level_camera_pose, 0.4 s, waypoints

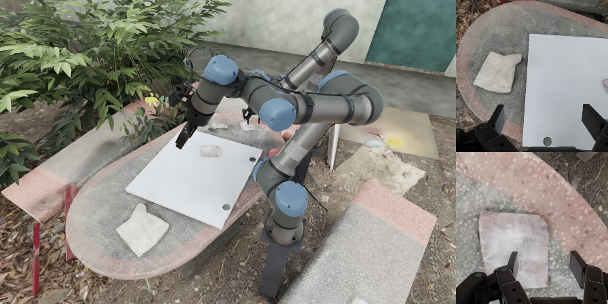R 153 957 1309, 0 100 0, 99 0 16, 61. L -142 567 685, -43 88 19, 35 -3 94, 88. Camera 982, 0 67 74, 100 0 0
R538739577500600500599500516061 L465642421457588519535497594088

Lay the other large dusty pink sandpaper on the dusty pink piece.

R538741578500600500598500520003
